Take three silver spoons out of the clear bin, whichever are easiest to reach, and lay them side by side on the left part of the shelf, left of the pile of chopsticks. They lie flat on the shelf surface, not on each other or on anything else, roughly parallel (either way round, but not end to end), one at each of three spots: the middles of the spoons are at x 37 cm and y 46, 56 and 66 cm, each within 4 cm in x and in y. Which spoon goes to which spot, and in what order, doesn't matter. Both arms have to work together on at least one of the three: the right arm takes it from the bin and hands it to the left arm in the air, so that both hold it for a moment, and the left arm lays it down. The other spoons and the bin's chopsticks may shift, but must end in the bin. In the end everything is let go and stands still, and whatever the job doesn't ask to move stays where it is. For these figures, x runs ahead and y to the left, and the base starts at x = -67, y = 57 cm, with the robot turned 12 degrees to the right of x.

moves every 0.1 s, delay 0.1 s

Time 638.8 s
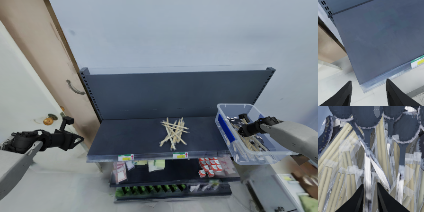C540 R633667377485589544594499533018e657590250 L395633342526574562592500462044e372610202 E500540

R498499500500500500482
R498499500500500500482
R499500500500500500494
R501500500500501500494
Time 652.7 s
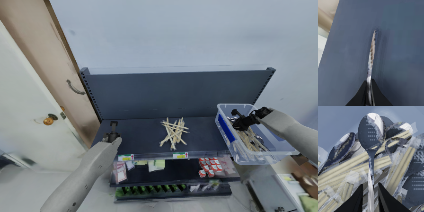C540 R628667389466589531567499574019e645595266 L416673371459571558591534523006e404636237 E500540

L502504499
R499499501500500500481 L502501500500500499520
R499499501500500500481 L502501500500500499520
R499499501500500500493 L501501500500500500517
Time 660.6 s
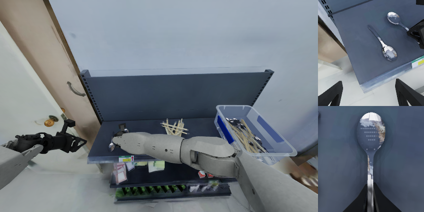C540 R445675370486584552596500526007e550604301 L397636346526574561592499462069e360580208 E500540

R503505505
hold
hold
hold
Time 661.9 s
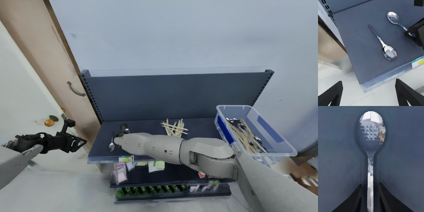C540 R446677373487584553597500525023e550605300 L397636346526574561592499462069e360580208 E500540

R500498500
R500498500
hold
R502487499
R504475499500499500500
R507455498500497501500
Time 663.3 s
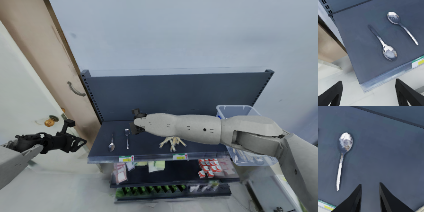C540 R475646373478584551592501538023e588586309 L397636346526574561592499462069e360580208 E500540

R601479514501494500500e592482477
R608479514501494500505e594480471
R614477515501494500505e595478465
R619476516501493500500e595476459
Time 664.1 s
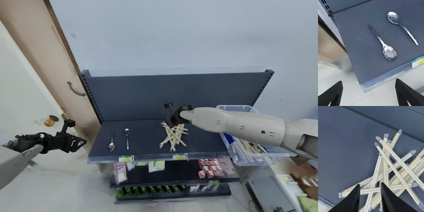C540 R522638380470582548587502550027e629578295 L397636346526574561592499462069e360580208 E500540

R636475512500495499500e578469440
R638476509499498498500e572470438
R638477506499501498500e565471438
R635479502498505498500e558474439
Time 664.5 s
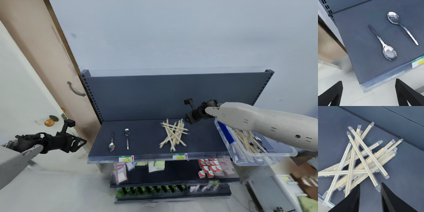C540 R552634383468582547584501554027e646572282 L397636346526574561592499462069e360580208 E500540

R633482499497508498500e551477440
R628485496496511498505e544480443
R621488493495514497505e537482447
R614491491495517497500e530485453
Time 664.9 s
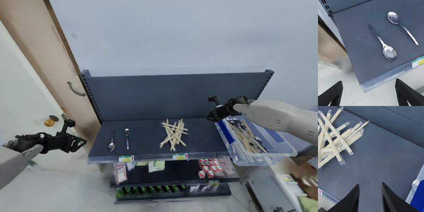C540 R583631381472584546587502549030e658567268 L397636346526574561592499462069e360580208 E500540

R600492490496517497500e523488460
R584493490496515498500
R575495491496514498500
R567504494496512499500
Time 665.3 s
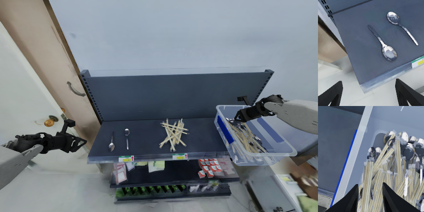C540 R624630377487589544596501526032e667563252 L397636347526574561592499462069e360580208 E500540

R564512496497511499500
R548526500498507499500
R531540502498503499500
R515541502
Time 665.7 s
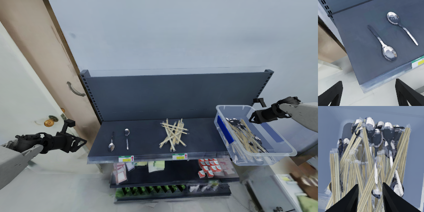C540 R643635377492589544599500516032e668563249 L397636346526574561592499462069e360580208 E500540

R505532503
R502519503
R500512502
R500505501
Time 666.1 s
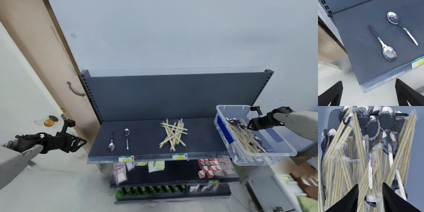C540 R645649377493590542599500517032e666567252 L397636346526574561592499462069e360580208 E500540

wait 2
R500498501
R500497501
R501498500
R500498500
R501498500
R500498500
R501498500
R500498500
R500498500
R500498500
R497506507501501496495
R494514514502501492495
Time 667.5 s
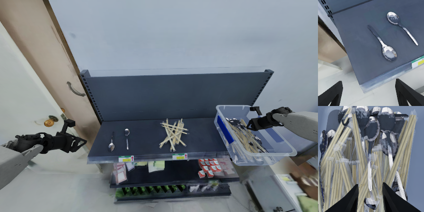C540 R646650378495590543599498515030e665568254 L397636346526574561592499462069e360580208 E500540

R488521519502501490490
R483526520502501489494
R487528515501500492500
R493529510500499496500
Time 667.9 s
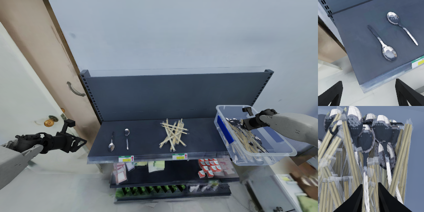C540 R642659386509588546598484513020e661573260 L397636346526574561592499462069e360580208 E500540

R499522505e491515507
R504514502e495513502
R502513498
R502514497
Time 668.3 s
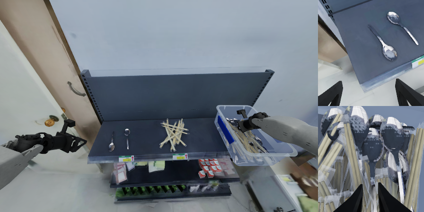C540 R642665388510588547598482513020e658577264 L397636346526574561592499462069e360580208 E500540

R501505500
R498501501
R498499500
hold
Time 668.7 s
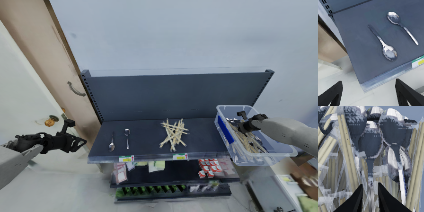C540 R644667388510588546597482513020e658578264 L397636346526574561592499462069e360580208 E500540

R499498500500500500480
R499498500500500500480
R499499500500500501492
R500499500499500500494
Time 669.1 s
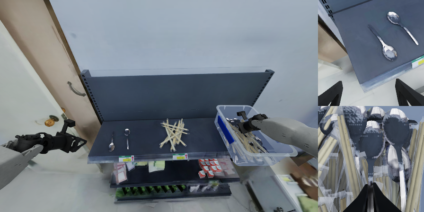C540 R643667388510588546598482513007e658578264 L397636346526574561592499462069e360580208 E500540

R500498500500500500494
R500498500500500500494
R500498500
R501498500
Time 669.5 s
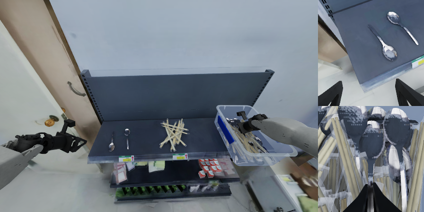C540 R643667388510588546598482513007e657578264 L397636346526574561592499462069e360580208 E500540

R500498500
R500498500
R500498500
R500498500
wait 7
R500493496
R500488491
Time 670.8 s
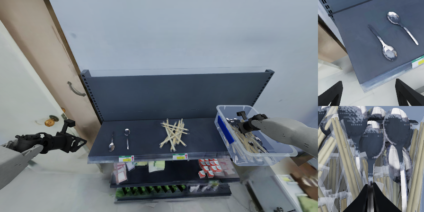C540 R643667388510588546597482513007e658578263 L397636346526574561592499462069e360580208 E500540

R499485488
R501485487
R502478487500499501494
R499471487500498502494
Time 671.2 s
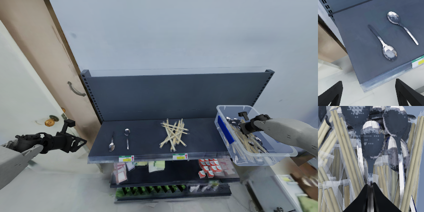C540 R643664382510589545597482514007e661575259 L397636346526574561592499462069e360580208 E500540

R497455490500494503494
R497443492500491504494
R497436491501489505494
R497436489503487506494
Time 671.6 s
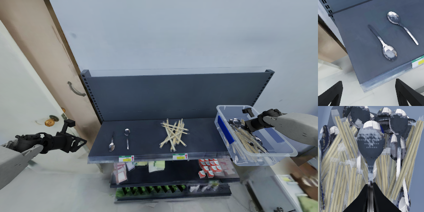C540 R640649378500590543596488525007e665569253 L397636346526574561592499462069e360580208 E500540

R487449478505482507494
R479459469506478509494
R475473465507478510494
R477484465507480509494
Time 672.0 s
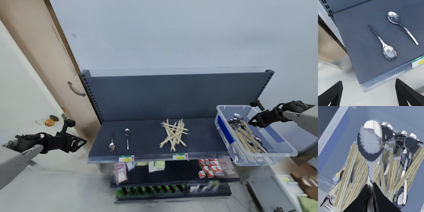C540 R630629367473585546584498554007e671561240 L397636346526574561592499462069e360580208 E500540

R482490473505485506494
R487491480504489504494
R494494491503495502494
R496497496
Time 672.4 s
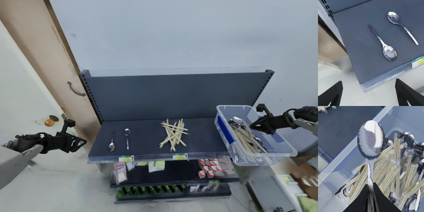C540 R625626359460580545575500566007e673560232 L397636346526574561592499462069e360580208 E500540

hold
R499498500
R499497500
R499498500
R499498501
R500498501
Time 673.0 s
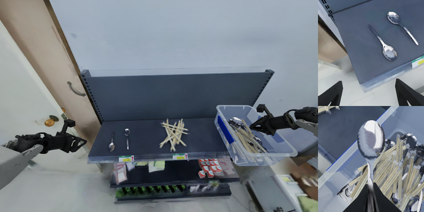C540 R625627358460580545575500566007e673559231 L397636346526574561592499462069e360580208 E500540

R500498500
R500498500
R500498500
R500498500
R500498500
R490498505
R479499510499501500494
R458500518499501500494
R443500523499501500494
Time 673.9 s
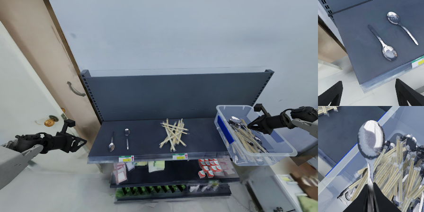C540 R620628362462580546577500564007e672561237 L397636347526574561592499462069e360580208 E500540

R432499528499501499494
R427500529499501499494
R425501528499501500494
R425503525498502500494e471520551
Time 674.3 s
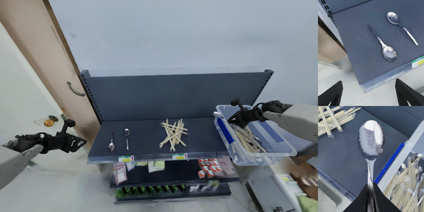C540 R594628374465581547580499561007e665566254 L397636346526574561592499462069e360580208 E500540

R425505520498502500494e469522548
R423510516499503500494
R421514509498503500494
R420513506499504500494
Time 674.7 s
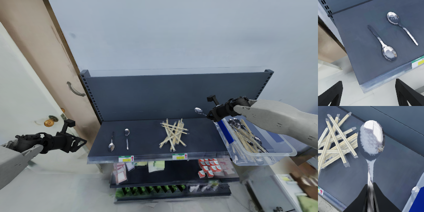C540 R570629381468581549583499556007e655573270 L397636346526574561592499462069e360580208 E500540

R419511503500504501494
R418512498500504501494e457517538
R418515493500504501494e455517536
R420514492501504501494
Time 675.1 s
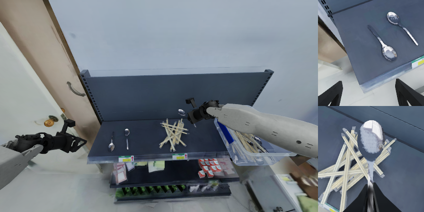C540 R539637381473582551587499549007e638583285 L397636346526574561592499462069e360580208 E500540

R421510494502505502494
R421511493501505502494
R419516490500505501494
R417516490500505501494e434519525
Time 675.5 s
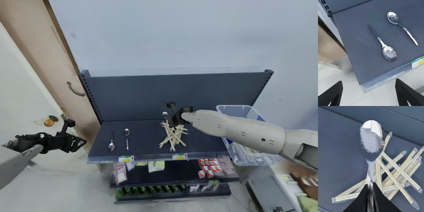C540 R516640381475580555591499542007e622589295 L397636346526574561592499462069e360580208 E500540

R415517491501505501494e429519523
R413518491501506501494e424519519
R417526492501506501494e423521513
R421534492500507501494e423522508
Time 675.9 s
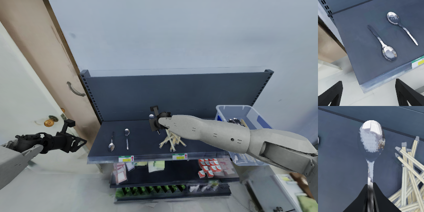C540 R489646379479579558594500535007e599597301 L397636346526574561592499462069e360580208 E500540

R437546494500506500494e432523501
R451553496500506500494e442524495
R468554498500505500494e456522492
R482549497499503500494
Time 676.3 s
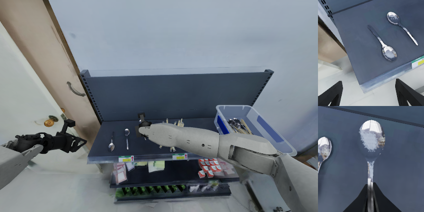C540 R471664379483579559596500527007e581604302 L397636346526574561592499462069e360580208 E500540

R494531500
R500519504
R501510505
R500511503
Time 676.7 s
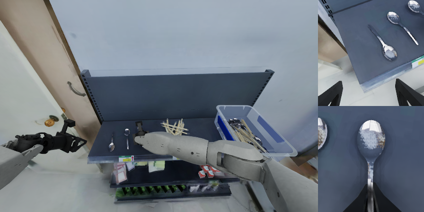C540 R471675379484579559597500525007e574609299 L397636346526574561592499462069e360580208 E500540

R500506501
R498502498
R499500498
hold
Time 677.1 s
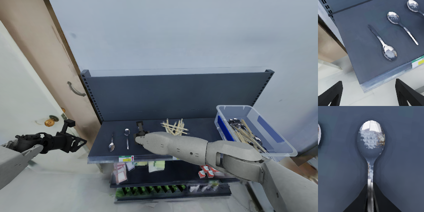C540 R471676379484579560597500525007e574610299 L397636346526574561592499462069e360580208 E500540

hold
R500500499500501500518
R500500499500501500518
R499500499500500500514
R500498501
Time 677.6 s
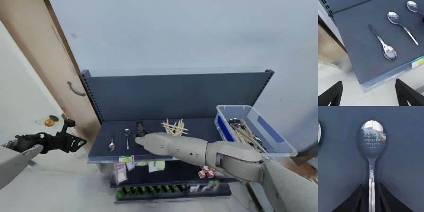C540 R470677379484579560597500525023e574610299 L397636346526574561592499462069e360580208 E500540

R500497502
R500497502
R500497501
R500487499
R502478498
R505460496
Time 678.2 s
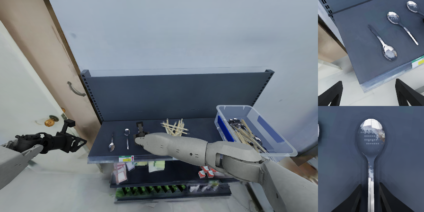C540 R470675377485579559597500525023e576609300 L397636346526574561592499462069e360580208 E500540

R509446497
R527444494501495500511
R542449489501490500511
R560459485500487499517e577470498
